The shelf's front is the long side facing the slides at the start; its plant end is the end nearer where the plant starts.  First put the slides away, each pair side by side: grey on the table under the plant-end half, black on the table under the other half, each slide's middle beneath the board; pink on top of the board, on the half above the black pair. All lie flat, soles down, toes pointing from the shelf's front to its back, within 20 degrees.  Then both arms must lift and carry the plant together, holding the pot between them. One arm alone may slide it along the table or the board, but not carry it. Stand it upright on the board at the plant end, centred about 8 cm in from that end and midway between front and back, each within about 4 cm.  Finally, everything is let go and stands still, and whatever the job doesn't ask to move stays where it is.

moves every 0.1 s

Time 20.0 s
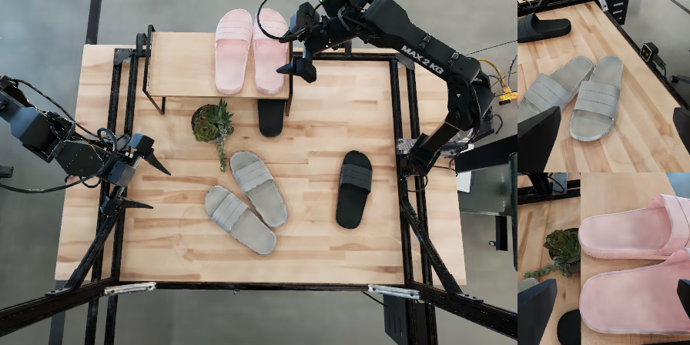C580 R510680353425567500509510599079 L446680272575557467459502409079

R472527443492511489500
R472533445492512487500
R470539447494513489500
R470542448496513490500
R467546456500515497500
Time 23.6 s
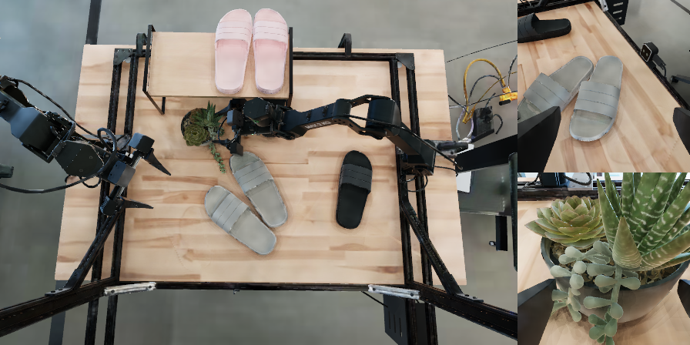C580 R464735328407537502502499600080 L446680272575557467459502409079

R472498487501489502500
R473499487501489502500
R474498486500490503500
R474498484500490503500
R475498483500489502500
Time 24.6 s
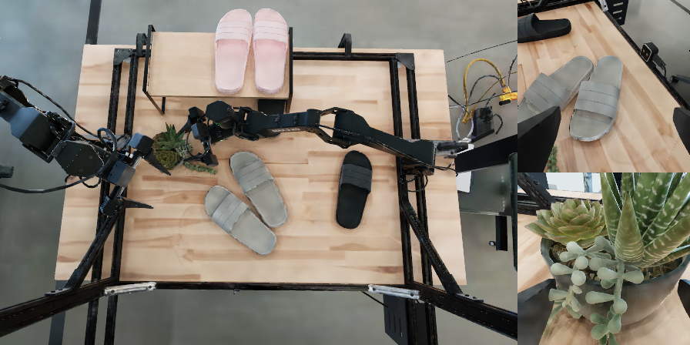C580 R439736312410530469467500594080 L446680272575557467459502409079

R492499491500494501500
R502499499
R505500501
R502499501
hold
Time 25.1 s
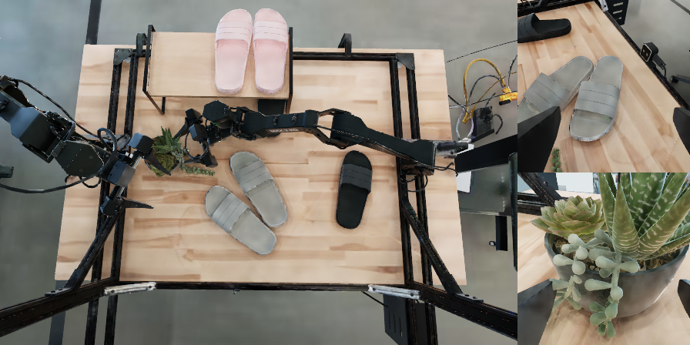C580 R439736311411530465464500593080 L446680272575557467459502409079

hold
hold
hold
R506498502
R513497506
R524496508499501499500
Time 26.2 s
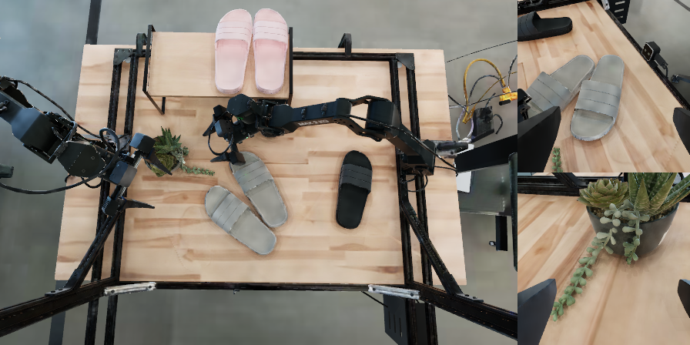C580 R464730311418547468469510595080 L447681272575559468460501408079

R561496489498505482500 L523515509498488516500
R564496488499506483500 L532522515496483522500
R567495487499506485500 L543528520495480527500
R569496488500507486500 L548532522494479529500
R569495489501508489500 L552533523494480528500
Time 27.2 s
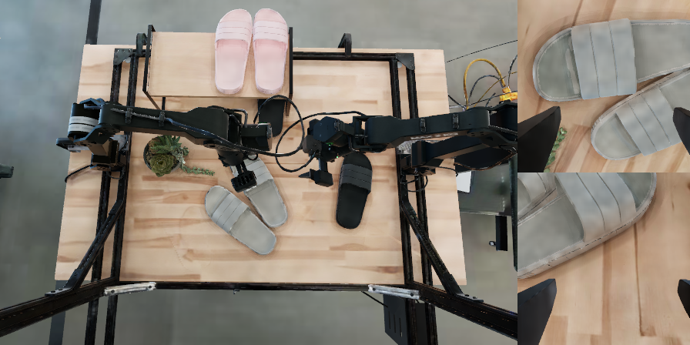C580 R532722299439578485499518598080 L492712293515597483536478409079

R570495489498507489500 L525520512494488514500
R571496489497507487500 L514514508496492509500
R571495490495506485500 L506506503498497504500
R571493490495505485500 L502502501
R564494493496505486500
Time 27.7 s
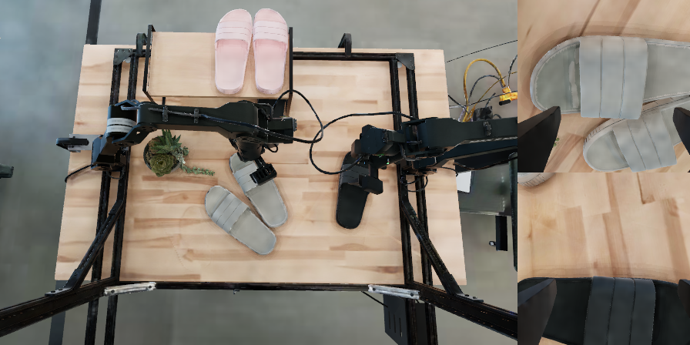C580 R568719293458589486514522597080 L497717295506598479547479415079

R557495495497504488500
R539497499498503492500
R525499500499502495500
R511499500
R504500499
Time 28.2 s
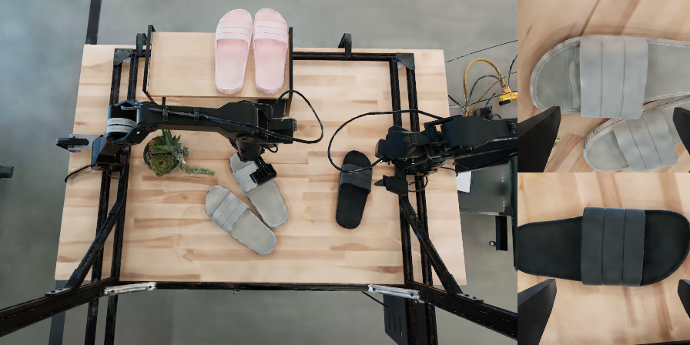C580 R583718293467593485520523595080 L497717295505598479547479414079

hold
hold
hold
hold
L501506498
L502513497
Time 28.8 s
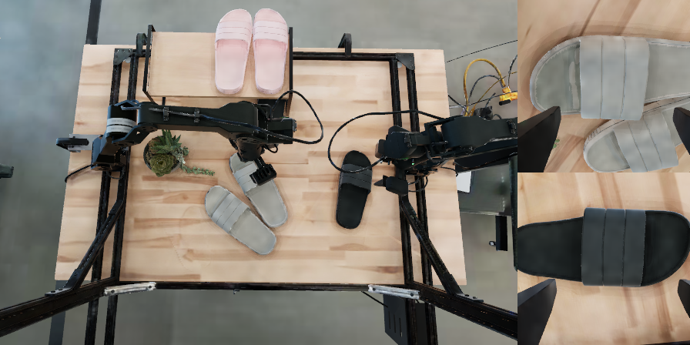C580 R582718293466593485520523595080 L497718295506598479547479414079

L503527493
L504538490499500500500
L504536491
L503529493
L502520495
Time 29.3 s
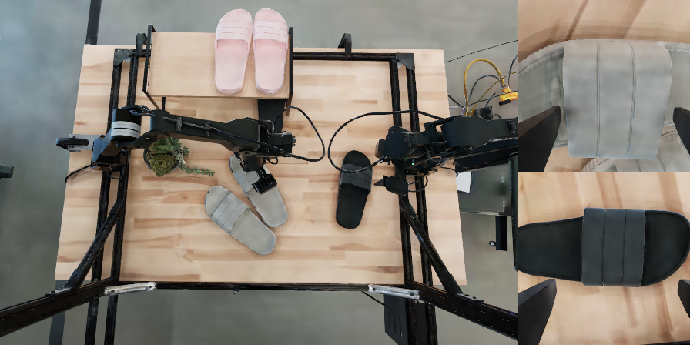C580 R583718293466593485520523595080 L498733291506597478547478414079

L502515496
L501508498500500500460
L500503499500500500460
L500501500500500500460
L500501500500500500460
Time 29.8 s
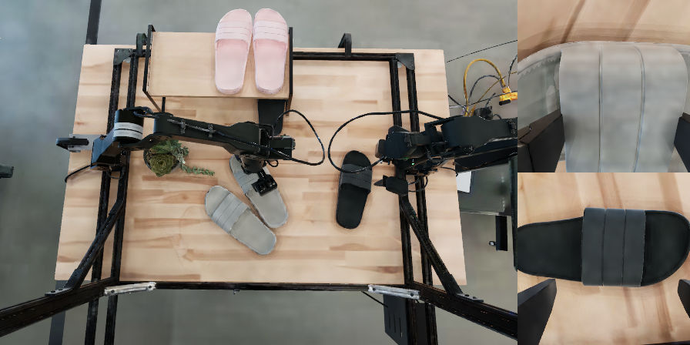C580 R583718293466593485520523595080 L499736291506597478547478414066

L500494500500500500460
L500488499500500500460
L500481499
L499478500
L500486500
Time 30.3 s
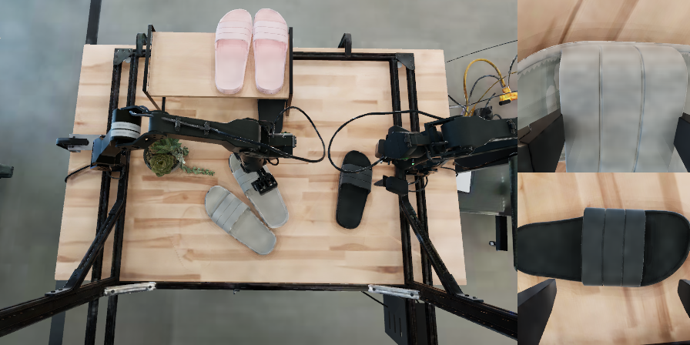C580 R583718293466593485520523595080 L499729291506597478547478414066

L500495499
hold
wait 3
L498500507499498500490
L495500514499495501490
L483498529501494501490
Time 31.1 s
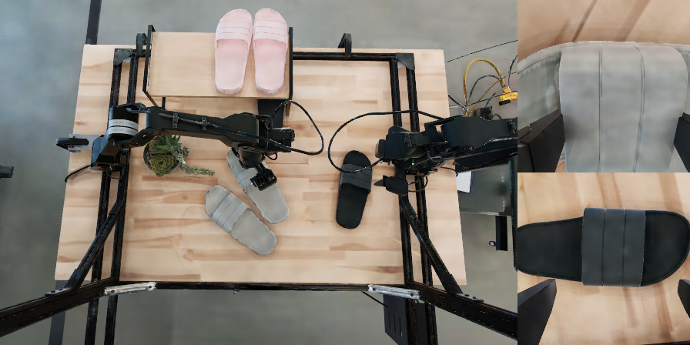C580 R583718293466593485520523595080 L497729294506597478550478417066

L473496540503494501490
L469498541501494501490
L470500536499495500490
L477510523498496500490
L485519514500497500490
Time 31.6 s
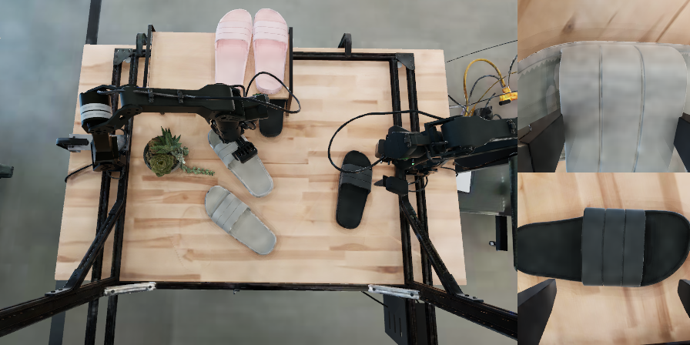C580 R583718293466593485520523595080 L483730311507598479558479421066

L493521506
L498517503
L500509500500500500514
L500504499499500500514
L500500499500500500513
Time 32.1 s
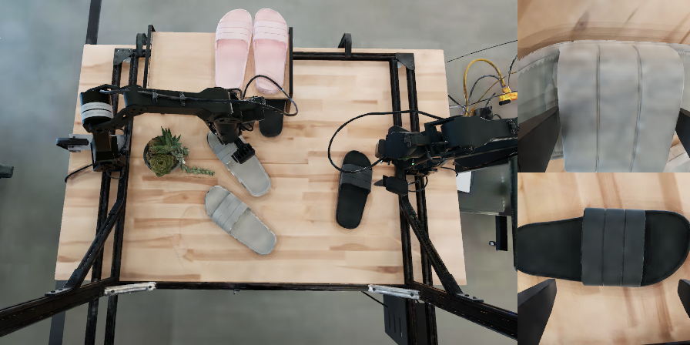C580 R583718293466593485520523595080 L482736312508598479558479422078

hold
hold
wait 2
L499493502
L498484504
L499477502502506500500
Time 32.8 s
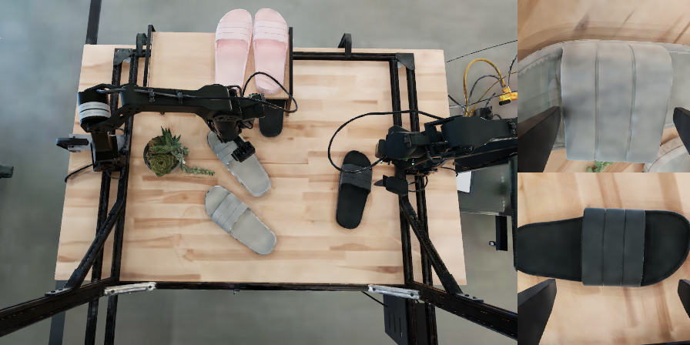C580 R583718293466593485520523595080 L482732312508598480558479421079

L499476499503511501500
L503479491508525501500
L508481484512536501500
L519488473515547501500
L528493467515552501500
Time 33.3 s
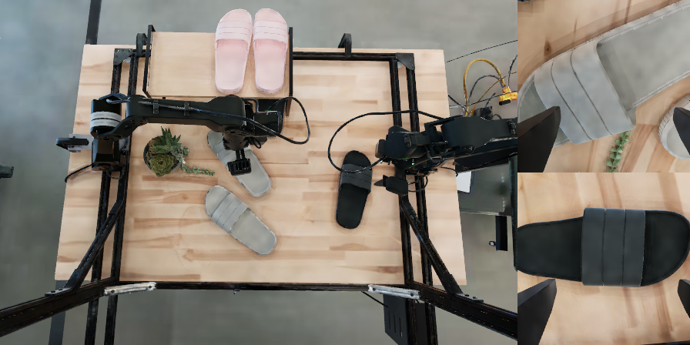C580 R583718293466593485520523595080 L488723304498600495506495400079

L531498460514554500500
L530500457513554500500
L525501461512549500500
L519502466511544501500
L511502477508530501500
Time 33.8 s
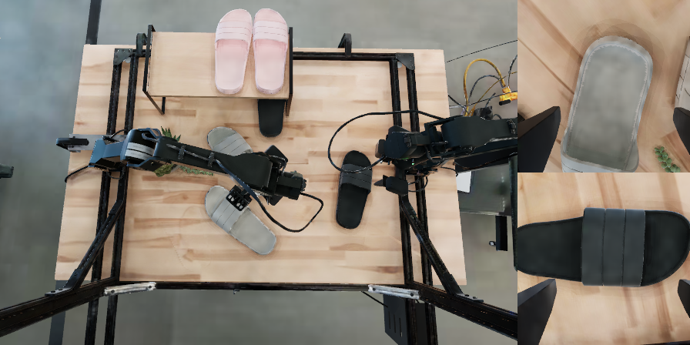C580 R583718293466593485520523595080 L500723284501599515428511431079

L507502486505519501500
L503501494502508500500
L501500498
hold
hold
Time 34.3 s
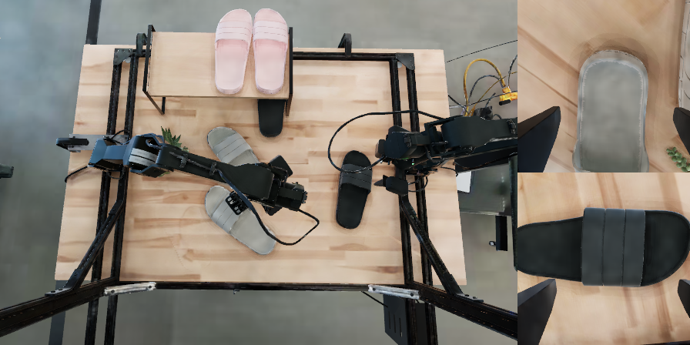C580 R583718293466593485520523595080 L501724282503598517421513440079

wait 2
L502507499498500501500
L504513498497500502500
L508526496494501504500
L511536495491501505500
L508538497492501503500
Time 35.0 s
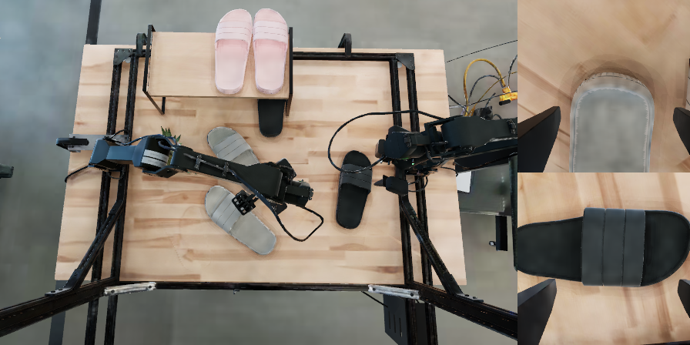C580 R583718293466593485520523595080 L504735281498600508420503440079

L503535500495501502500
L498524504
L496514506
L497506505500500500460
L499502501500500500460
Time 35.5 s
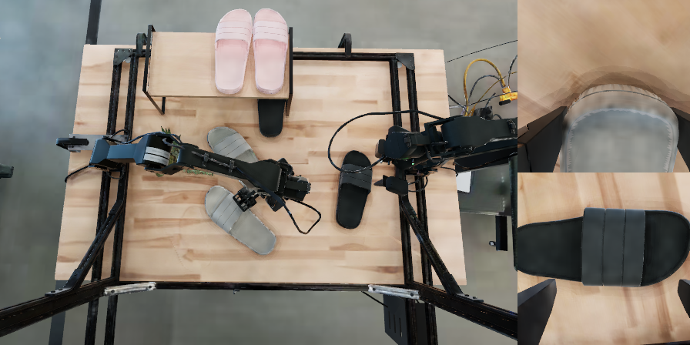C580 R583718293466593485520523595080 L503744282496600505420500440069

L499500500500500500460
L500500500500500500460
L497497505501501500460
L493495509502501501490
L485497518502502502490
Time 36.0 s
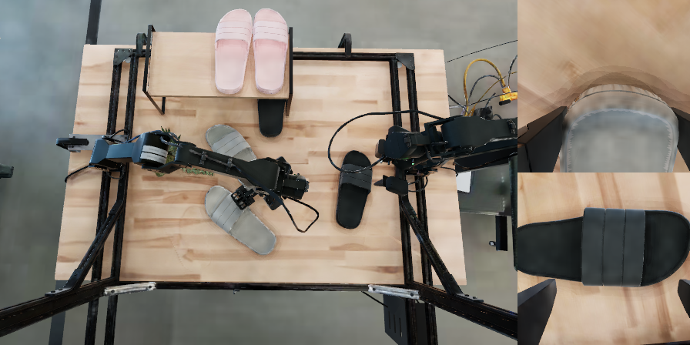C580 R583718293466593485520523595080 L501743284496600506419500441069

L480500526501503501490
L474501532501504500490
L472501534501504500490
L471501535501504500490
L472501536500504500490
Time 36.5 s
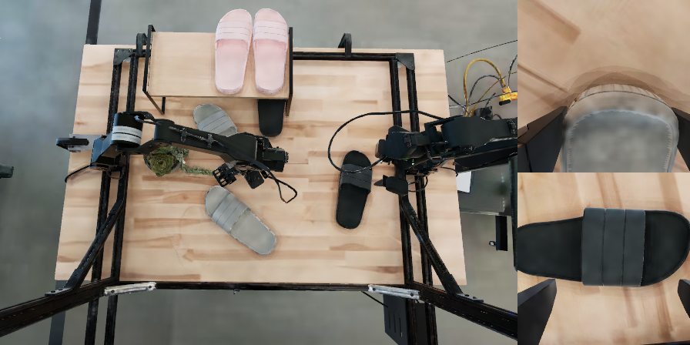C580 R583718293466593485520523595080 L487743301495600507416500446069

L472500536500504500490
L471500536500504500490
L471501535500504500490
L472501535501505500490
L474500532501504500490
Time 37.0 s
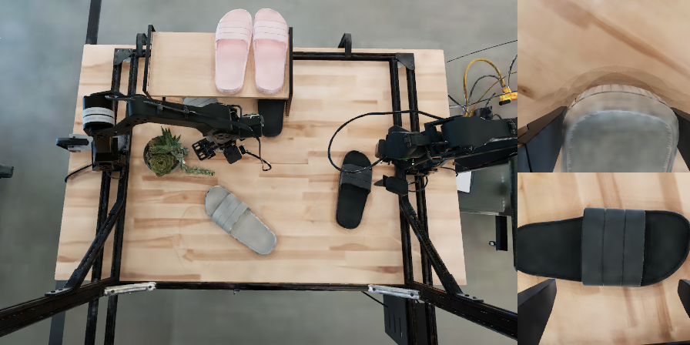C580 R583718293466593485520523595080 L473743318496600507412500452069

L476501529500504500490
L482501522499503500490
L486502517
L490503512499502499490
L491504510
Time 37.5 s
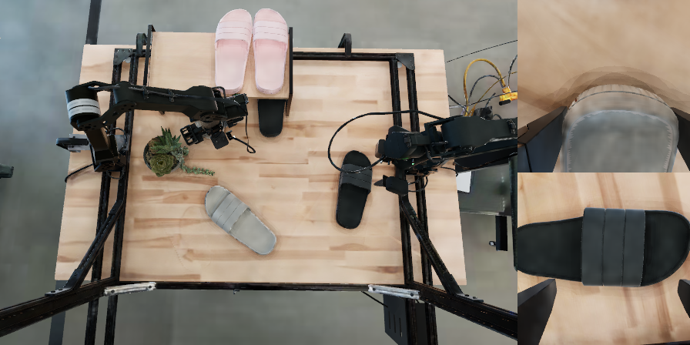C580 R583718293466593485520523595080 L465743328497600506411500455069

L495503506499501500514
L498501502499500500512
L501500500500500500510
hold
hold
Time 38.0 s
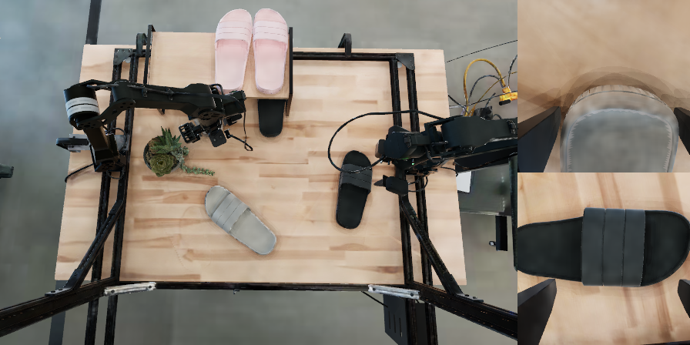C580 R583718293466593485520523595080 L464744328497600505410500456079

hold
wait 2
L504499493
L506498487
L512496477
L515495470
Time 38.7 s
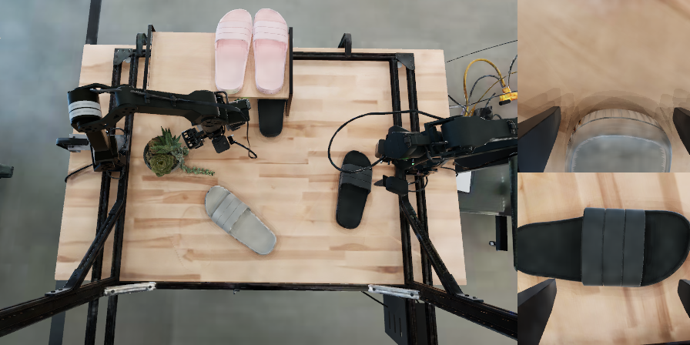C580 R583718293466593485520523595080 L468743322497600506410500456079

L516489467499499499500
L515483470
L510483472497486500500
L506486472496474500500
L504485468493460500500
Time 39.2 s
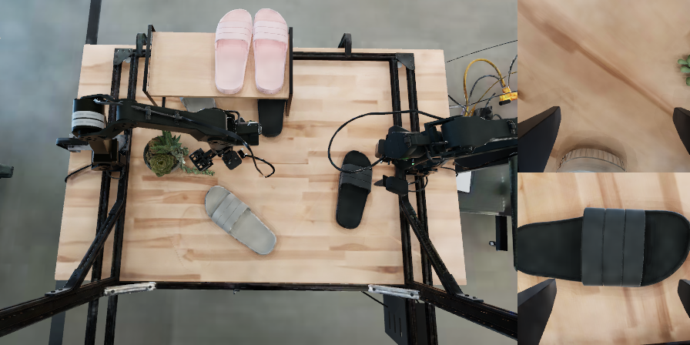C580 R583718293466593485520523595080 L474736307497600502424499435079

L503484464492453501500
L503481459491450502500
L504480457491450502500
L504479455491451502500
L504478455490451502500
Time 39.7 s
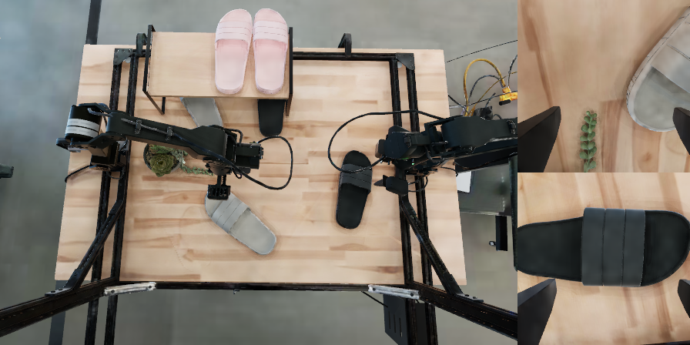C580 R583718293466593485520523595080 L476726287500599487501487401079

L505479457490452503500
L505480460491452504500
L505483466492456503500
L504486471493461503500
L502490481495474502500
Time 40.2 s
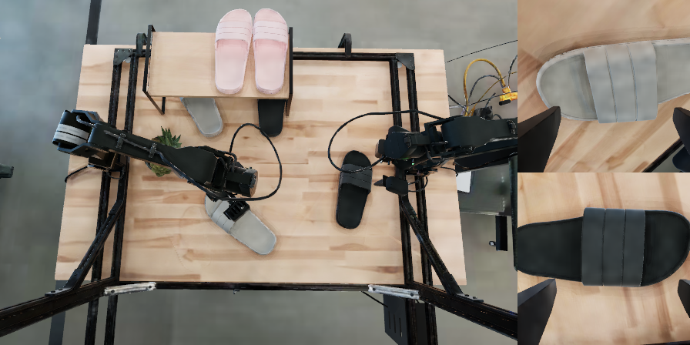C580 R583718293466593485520523595080 L478718271509597479569479431079

L501493488497484501500
L501497495499493500500
hold
hold
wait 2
L501507499
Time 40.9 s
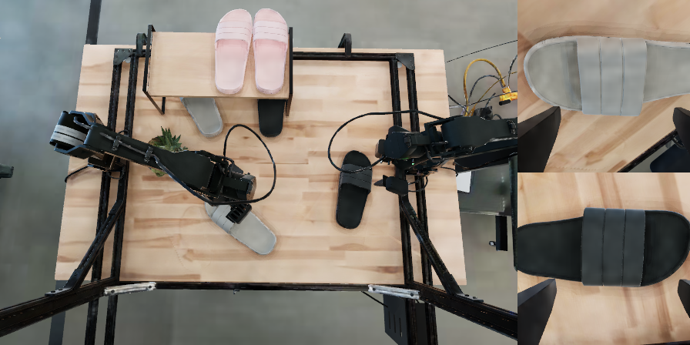C580 R583718293466593485520523595080 L479717268511597479575478438079

L502513497501500499500
L504527493503500498500
L505538490504499498500
L504536491
L504529494
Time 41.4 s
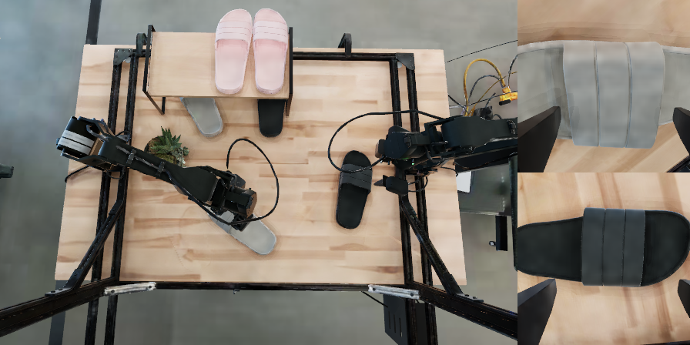C580 R583718293466593485520523595080 L481731265514598483575478438079

L504520496
L502516497
L500509498500500500460
L500504499500500500460
L500500500500500500460
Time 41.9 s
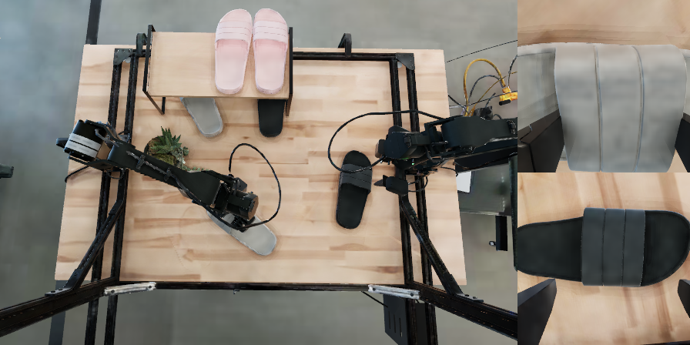C580 R583718293466593485520523595080 L481736264514597483575478437066

L500500501500500500460
L500494501500500500460
L500488500500500500460
L500481500
L500478500
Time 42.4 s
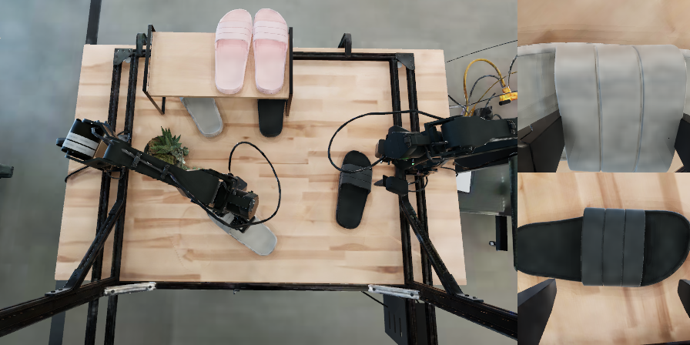C580 R583718293466593485520523595080 L481731264514598483575478438065

L500487501
L500495500
hold
hold
L501499507500504500490
L501499514501508500490
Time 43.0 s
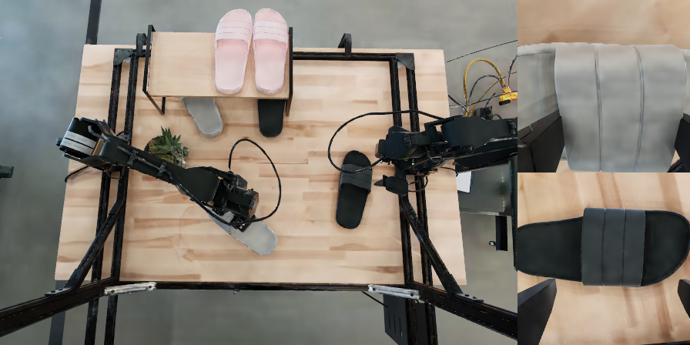C580 R583718293466593485520523595080 L482729266513598483573479435065

L503496529501517500490
L504495540500524500490
L506494552501527500490
L506494556501527499490
L506495557501527498490
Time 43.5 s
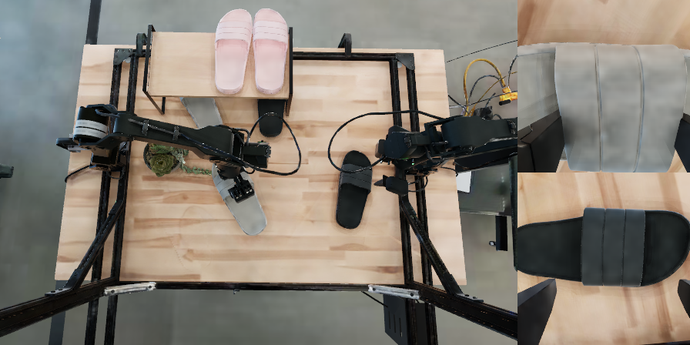C580 R583718293466593485520523595080 L484726288505598479541479411065

L505498557500528498490
L505506552500529499490
L506514547501529501490
L504519531501520501490
L502520517501511501490
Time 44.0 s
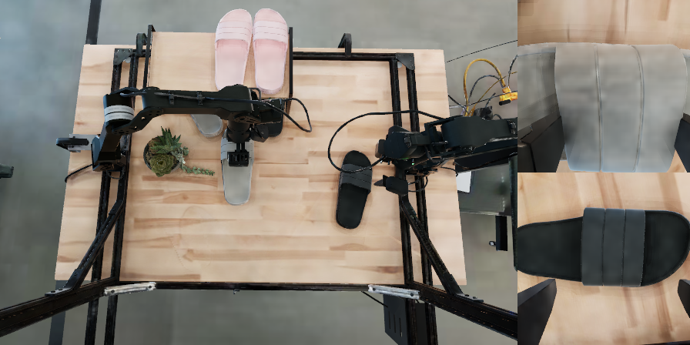C580 R583718293466593485520523595080 L486731310495597478500478402065

L500518506500504501490
L500515502
L499509500500500500515
L500504500500500500515
L501501500500500500513
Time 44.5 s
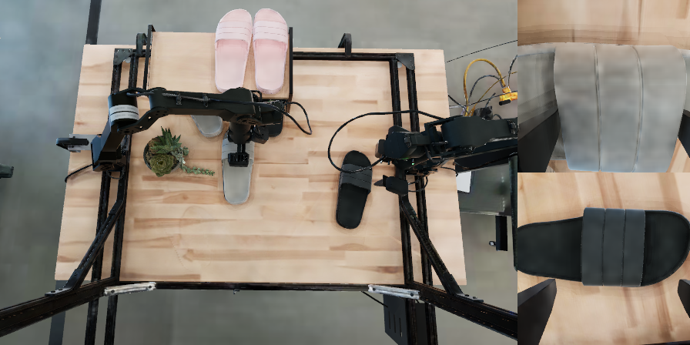C580 R583718293466593485520523595080 L486736310494597478497478403078

hold
hold
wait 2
R497505500 L500493502
R495512499 L500487503
R490524496 L501482503501503499500
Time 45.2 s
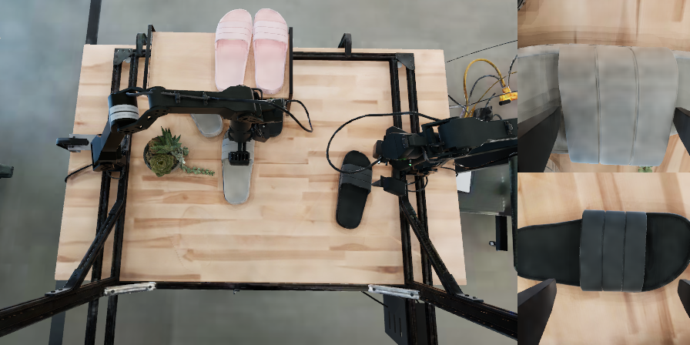C580 R581721292465593485520523595080 L487733311494597478498478403079

R486534494 L502479503502506498500
R488533495 L504481499505517495500
R490526496 L505485495508526492500
R493518497 L506488484512537493500
R495514498 L506488475516542494500
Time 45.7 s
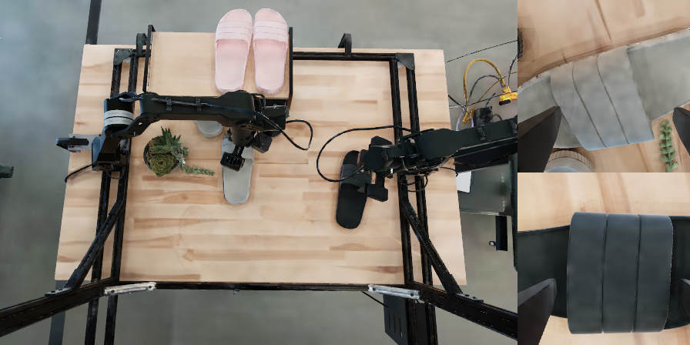C580 R576734290466593485520522595080 L489725307497600492456492411079

R497508499500500500460 L502491460517545498500
R499504499499500500460 L497494450517545502500
R500501499499500500460 L493498447515546504500
R501501500500500500460 L491500449512547506500
R500494500500500500460 L492501458509541506500
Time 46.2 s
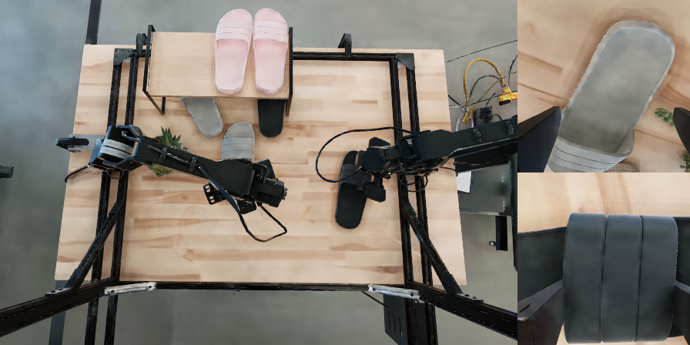C580 R576735290466593485521523595062 L487723282497598518404503471079

R500488500500500500460 L494501467507535504500
R500481500 L496501480505524502500
R500478500 L498500487503515501500
R500486500 L499501494501507501500
R500495499
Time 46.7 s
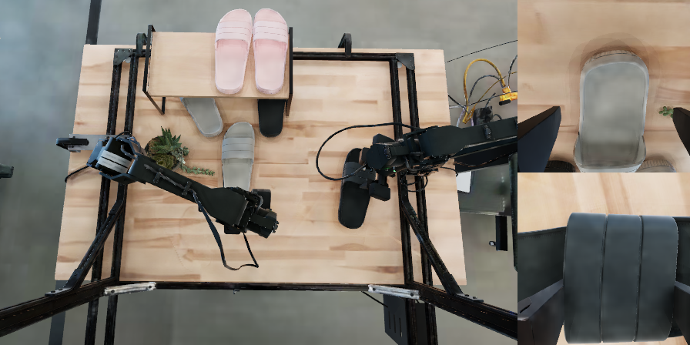C580 R576728290466593485521523595062 L485724274500597524400500502079

hold
hold
hold
hold
L499506500499500500500
L499513499497500500500
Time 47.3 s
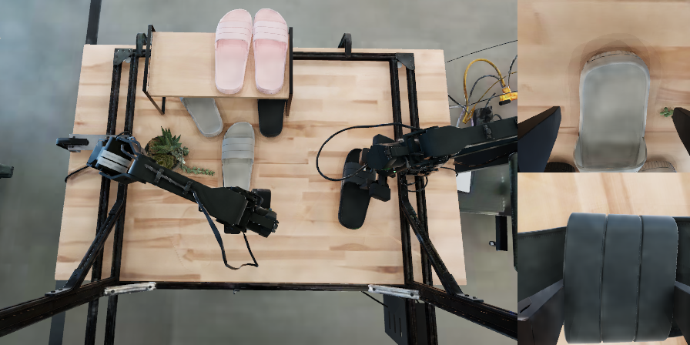C580 R576728290466593485520523595062 L484725274501597524400500502079

L499527497493500500500
L498537496489500500500
L498539499491500501500
L499534503495501500500
L501521506
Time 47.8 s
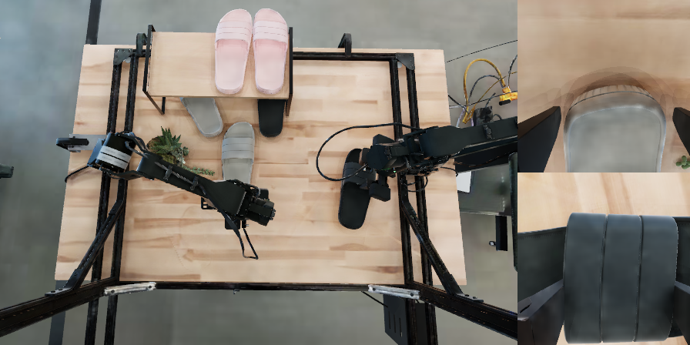C580 R576728290466593485520523595061 L484741274501599511400500502079

L500513509
L501505506500500500460
L500502502500500500460
L500501500500500500460
L499501500500500501460
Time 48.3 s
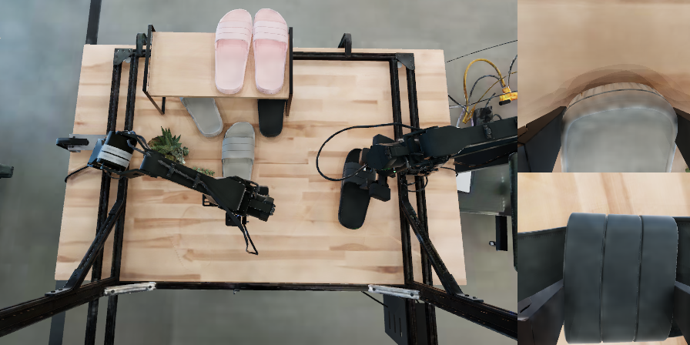C580 R576728290466593485520523595061 L484743276501599511400500502069

L500500509501499501460
L502499516
L503498533502499500490
L502498545
L502498550
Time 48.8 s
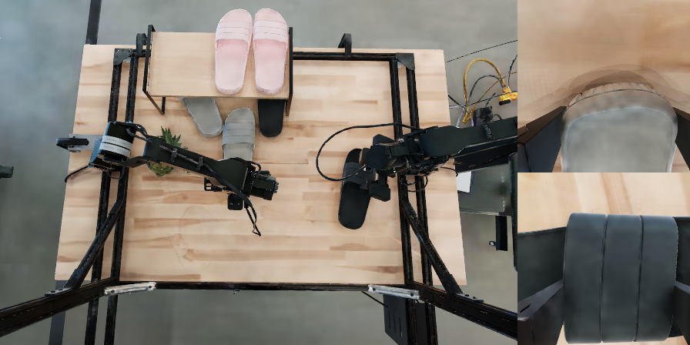C580 R576728290466593485520523595061 L485743289499599512400499501069

L502499550501500499490
R493499500 L501499550
R485497500501499501490 L500499551502500500490
R466495500501496501490 L500498550
R452495501501494502490 L500499551
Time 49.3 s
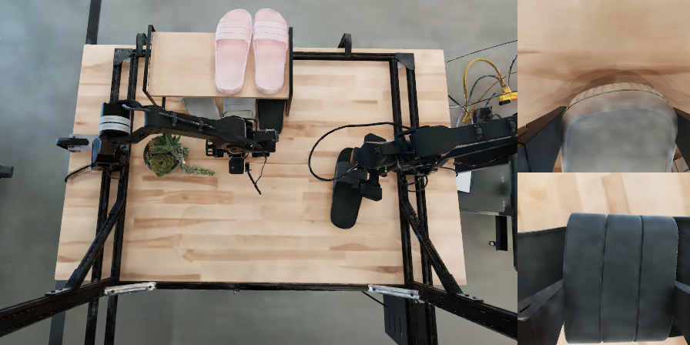C580 R566727290465593485518522596061 L485743314499599513400499501069

R437495502501494502490 L497499545
R432496503500493500490 L493499540
R428495504500493499490 L483500524501500500490
R428495503499493499490 L475500512
R429496502499493499490 L471501503500499500490
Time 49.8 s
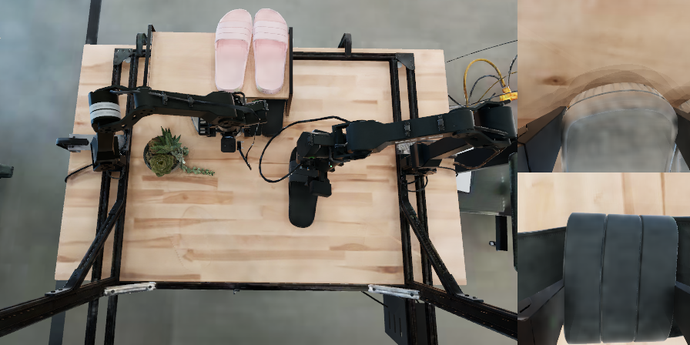C580 R531725291468593480507523597061 L477742328500599513400500500069

R430497503499493500490 L470501502500498500490
R431500504500492500490 L470501502
R432502503500492500490 L470502501500498500490
R438507503500493500490 L476503501498499500490
R445512503500494500490 L482504501496499501490
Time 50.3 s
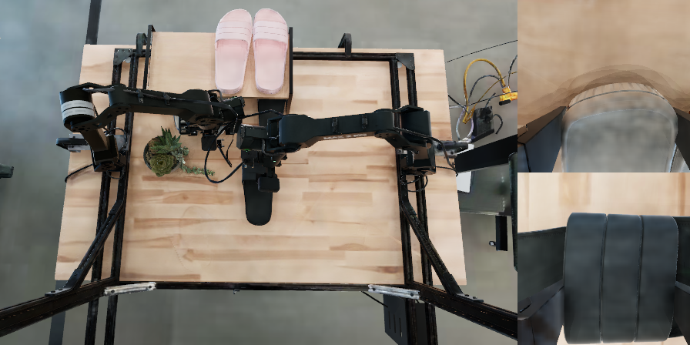C580 R498728293471593476495524597061 L464743329500599512400500498069

R465516502500496500490 L491503501497500501514
R481517501 L496502500499500500511
R493518500 L498502500500500500510
R497515500
R500509500500499500520
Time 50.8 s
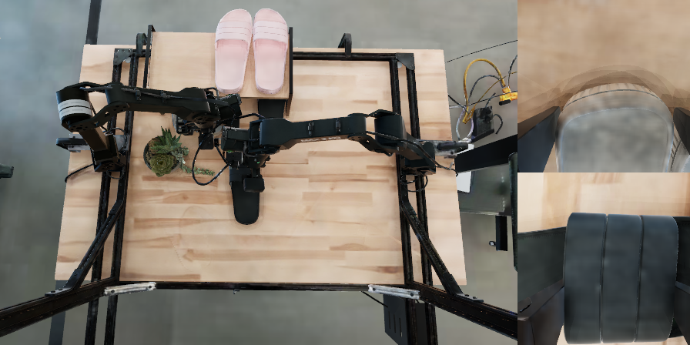C580 R490735294472593475492524597062 L463744329500600510400500498079

R500504500500499500520
R501502499500499500517
hold
hold
hold
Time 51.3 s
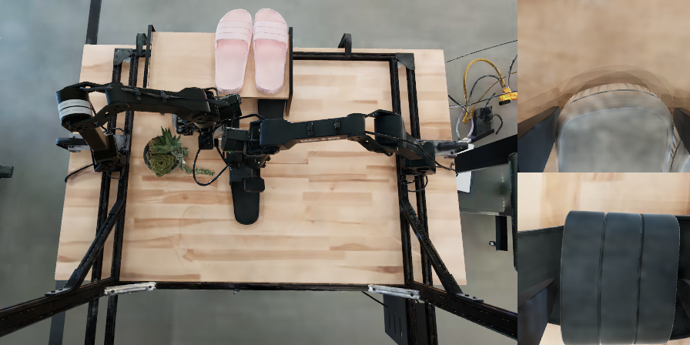C580 R491736294472593475492524597079 L463744328500600510400500498079

hold
R502492503
R503485504
R509478506501502504500 L501493499
R514476506503503508500 L501485499
R528481507505506517500 L507478499501499501500
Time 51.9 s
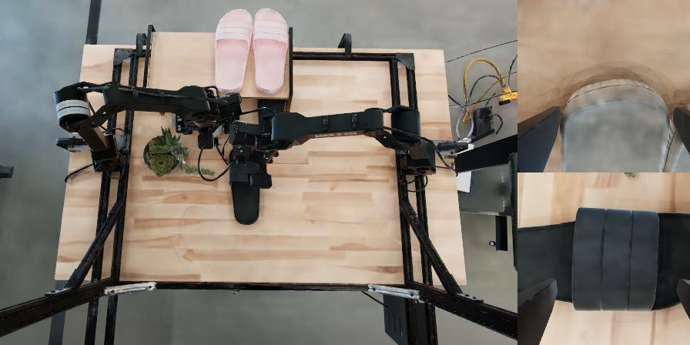C580 R495727296463590478492521598079 L463740328499599510400499498079

R539487507507508523500 L512476498502499502500
R549492509508509528500 L523475494505498504500
R553494512509510529500 L531476490508498506500
R554497512510511531500 L534478471506498503500
R551497511510511533500 L532482454502500499500
